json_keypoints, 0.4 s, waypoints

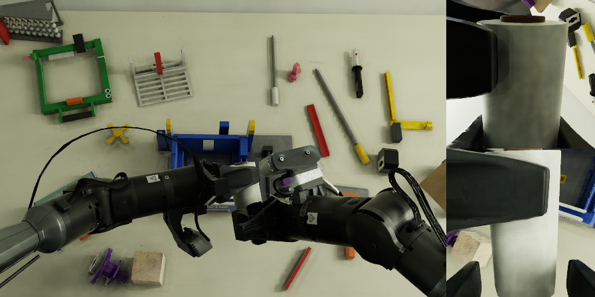R 196 -69 206, 28 53 -80, 38 -83 -41, 57. L 249 -52 216, 30 -93 -22, 36 33 -87, 40. Camera 3 2 849, 42 -3 -91, 0 -100 4
{"right": {"points": [161.6, -132.5, 301.5, 181.0, -37.1, 221.4, 210.5, -101.0, 189.7]}, "left": {"points": [212.3, 59.1, 242.5, 259.5, -42.3, 189.7, 237.8, -61.9, 242.2]}}

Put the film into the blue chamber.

{"right": {"points": [161.6, -129.6, 291.5, 181.2, -38.0, 209.1, 207.0, -94.5, 180.7]}, "left": {"points": [212.5, 59.2, 242.3, 252.3, -48.9, 207.3, 245.0, -55.4, 224.8]}}
